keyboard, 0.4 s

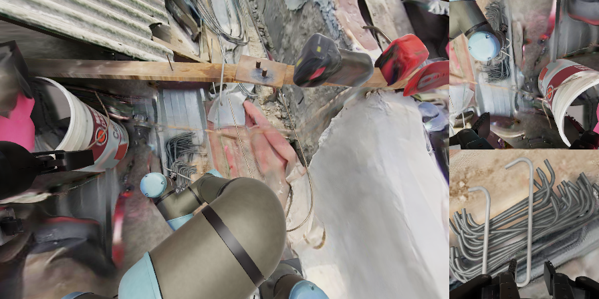R -190 896 182, -3 99 17, -34 15 -93, 36. L -286 370 131, -8 89 46, -99 -2 -13, 88. Camera 887, 5 92 39, 100 -6 0

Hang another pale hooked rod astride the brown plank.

R> a1 f31 w5 x1
